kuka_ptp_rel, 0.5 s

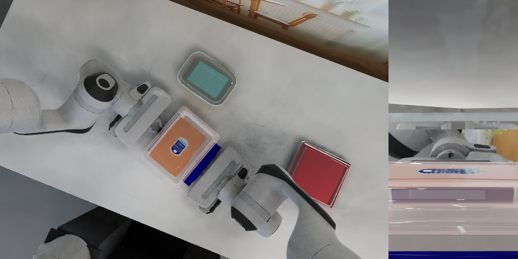R joints -39 48 39 -137 97 134 -138, 429 -32 22, 29 91 -28, 95 -30 2, 0. L joints 42 55 -34 -115 -37 114 13, 470 118 29, -29 -92 -27, 95 -31 1, 0. Camera 438 -14 973, 8 4 -100, 40 -92 0

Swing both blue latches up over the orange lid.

R: PTP_REL {A1 -0.16, A2 0.12, A3 0.14, A4 -0.02, A5 -0.05, A6 0.21, A7 0.04}
L: PTP_REL {A1 -0.22, A2 0.12, A3 0.10, A4 0.35, A5 0.26, A6 -0.36, A7 -0.16}
